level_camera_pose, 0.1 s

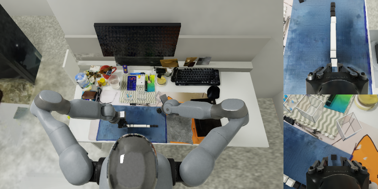R 121 1325 494, -14 94 31, 91 0 42, 34. L -120 1338 378, 34 94 0, -1 0 -100, 15. Camera 1357, -1 91 42, 100 1 0
R530831374486594531591500542034 L470834344534594500499500400015

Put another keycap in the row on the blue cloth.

R530833373486594531591500542034 L471835345534594500499500400009
